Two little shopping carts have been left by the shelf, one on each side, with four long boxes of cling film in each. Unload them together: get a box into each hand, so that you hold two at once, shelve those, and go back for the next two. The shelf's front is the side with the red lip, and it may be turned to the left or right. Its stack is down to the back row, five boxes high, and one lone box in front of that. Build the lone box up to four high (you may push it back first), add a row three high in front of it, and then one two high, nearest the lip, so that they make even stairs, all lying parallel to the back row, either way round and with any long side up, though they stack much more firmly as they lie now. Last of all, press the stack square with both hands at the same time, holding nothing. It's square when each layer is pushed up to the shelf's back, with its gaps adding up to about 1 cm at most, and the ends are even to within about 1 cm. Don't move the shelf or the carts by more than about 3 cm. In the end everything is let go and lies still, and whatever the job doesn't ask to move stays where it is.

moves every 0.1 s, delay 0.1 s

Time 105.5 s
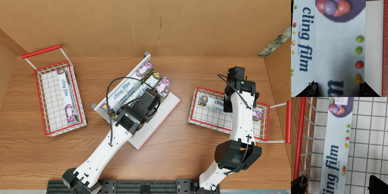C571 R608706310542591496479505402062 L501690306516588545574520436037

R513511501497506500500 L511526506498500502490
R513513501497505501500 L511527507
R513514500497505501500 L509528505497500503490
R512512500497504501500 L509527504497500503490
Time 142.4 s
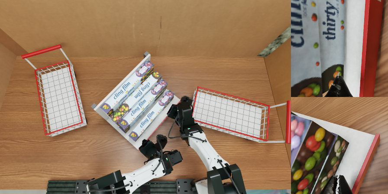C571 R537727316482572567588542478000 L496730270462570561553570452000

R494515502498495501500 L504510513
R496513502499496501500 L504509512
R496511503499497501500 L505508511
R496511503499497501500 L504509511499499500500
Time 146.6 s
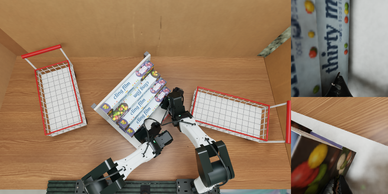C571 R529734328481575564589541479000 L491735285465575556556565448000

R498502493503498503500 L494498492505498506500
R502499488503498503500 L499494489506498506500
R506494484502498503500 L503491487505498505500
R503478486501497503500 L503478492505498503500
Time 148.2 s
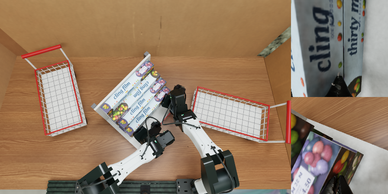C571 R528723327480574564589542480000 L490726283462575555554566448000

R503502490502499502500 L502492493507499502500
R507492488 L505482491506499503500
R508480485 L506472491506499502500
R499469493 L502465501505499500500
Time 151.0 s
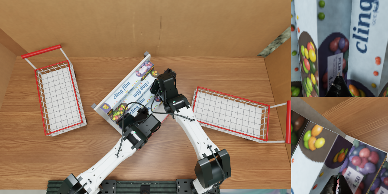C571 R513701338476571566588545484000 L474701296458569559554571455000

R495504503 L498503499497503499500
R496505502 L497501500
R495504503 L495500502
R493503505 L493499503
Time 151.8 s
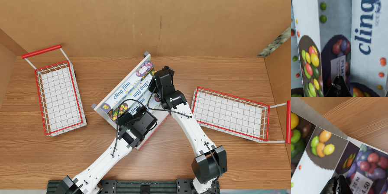C571 R511701340478573564588543481000 L473702297463573558554567449000

R492502505 L491498504503497503500
R492501505 L491497504503497503500
R492501505 L491497505503497503500
R492501505 L491497505503497503500
R492501505 L491498505503497503500
R492501505 L491497505503497503500
R501502498 L497499500503497503500
R511503491 L502501496503497503500
R518503491501498507500 L505500491503498502500
R522502492499497511500 L508499486504499502500
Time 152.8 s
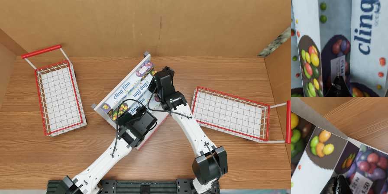C571 R512702339477571566587545482000 L473701296463572558554568451000

R526499498497494517500 L504500480504502499500
R524496502497492520500 L500502475504504496500
R516497502495487522500 L494502470505507492500
R510500502494483522500 L492503470506510490500
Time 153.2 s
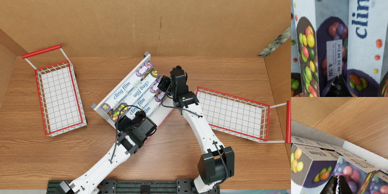C571 R523702342463568564578560482000 L471701291465569563555570454000

R503504504493479520500 L490509469504512491500
R500508506492476518500 L491514471502514492500
R497510505492474515500 L495520476499513493500
R496507506494472514500 L498523480498513494500
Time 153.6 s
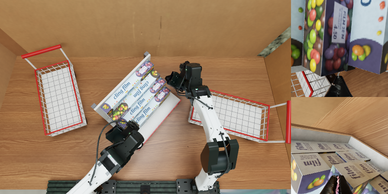C571 R526704346441565548568572487000 L464702283478565572559568457000

R496505507496472513500 L503527488497511495500
R496505507498472513500 L507531493497509497500
R495508505500474511500 L511528497496508498500
R494512504503476511500 L510524498495506499500
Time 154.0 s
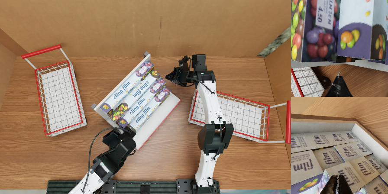C571 R526708349425562523562578493000 L464708282484564575559567455000

R491512499505483509500 L511517501495505499500
R490512496507488507500 L511515502495504499500
R489504491504493505500 L511513502495504499500
R487502487501496504500 L511510503495504499500
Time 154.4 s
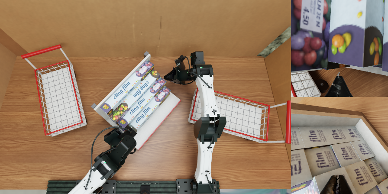C571 R524713349419557515558581503000 L464710284484565575558567454000

R486496486501497503500 L512508505496505498500
R484486484501498503500 L514505506497505497500
R486479487502498503500 L514503504497505497500
R490479489501499503500 L514502502497504497500
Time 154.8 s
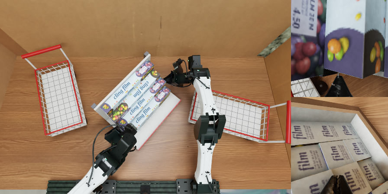C571 R523717348419556514558582504000 L464712285484566573557567452000

R491482491 L514500502498504497500
R491484491 L514499502499504496500
R491484491 L514498502499504496500
R491484491501498502500 L514498502499504496500
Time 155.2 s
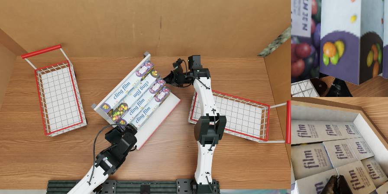C571 R522716347419556514557582504000 L464713285484566573557567452000

R496485498 L508498497499503497500
R501488504501498502500 L503498492499503497500
R510481504503500502514 L502493485499502497514
R520484503504502501507 L503488479499502496506
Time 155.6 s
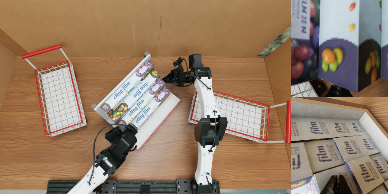C571 R522709347418555515557582506005 L464712284485568572556566450004

R532481493505506496528 L508479471499501495511
R542465485509510493524 L512468469499500492508
R540463489511510493530 L513466474501498490529
R531472494508509494518 L510471482502496490524
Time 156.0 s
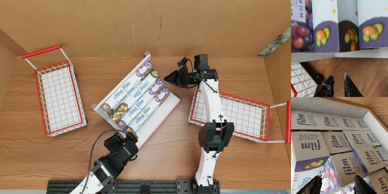C571 R529699342420556524559580509042 L467705273490572569555562443027

R523494499503507495509 L507480487502495492511
R519511500498506495500 L504485489502496494500
R519514502497506495500 L503487491502496496500
R519508503499505496500 L501489494502497497500
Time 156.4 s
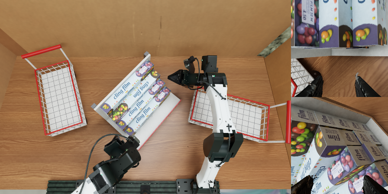C571 R531695340422557528561579510050 L469700269492573568558558443037

R517504504500505496500 L501490495502497497512
R516504504500504497500 L500491494502497498512
R515506504499504497500 L501491493501498498506
R514508505499504497500 L501490494502498498500
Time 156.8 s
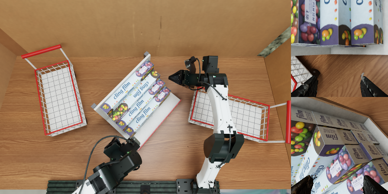C571 R532694340423557529561578510050 L470698267493574567560557444049

R514508505499504497500 L501492495502498498500
R514508505499504497500 L500494497502498498500
R512507504499503498500 L499496498
R508506503 L498497499
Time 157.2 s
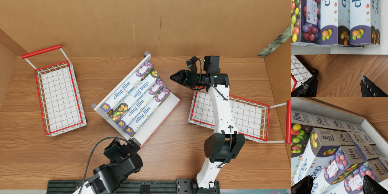C571 R534695340425558531563577508050 L471697266494574567561556444049

R503505501 L498497499
R500505500 L498497499
R500504500 L498497499
R500503500 L498497499
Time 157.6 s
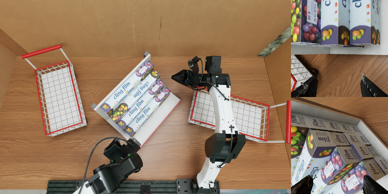C571 R535695341425559531563577507050 L471697266494574567562556445049

R499502501 L499497499
R499502501 L499498500
R499502501
R499502501
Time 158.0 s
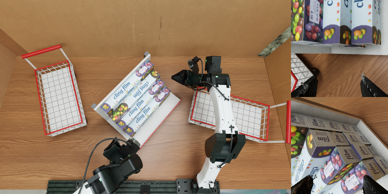C571 R535695341425559531564577507050 L470696266493573568562557446049

R499502501
R500502501
R500502501
R500502501
R500502501
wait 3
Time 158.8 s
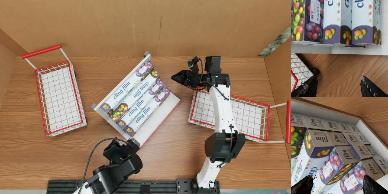C571 R535696341425559531563577507050 L470696266493573568562557446049

R500498500
R499498500
R499498500
hold
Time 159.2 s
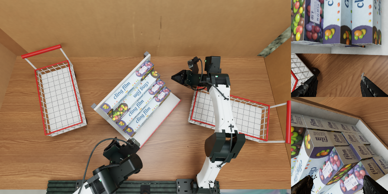C571 R535696341425559531563577507050 L470696266493573568562557446049

R500498500
hold
hold
hold
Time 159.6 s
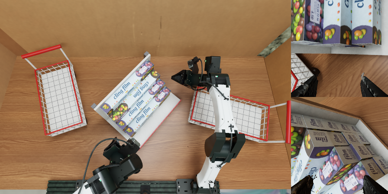C571 R535696341425559531563577507050 L470696266493573568562557446049

hold
hold
hold
hold
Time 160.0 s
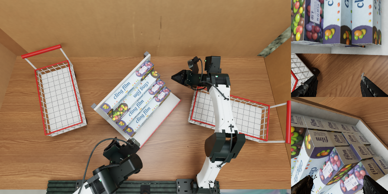C571 R535696341425559531563577507050 L470696266493573568562557446049

done
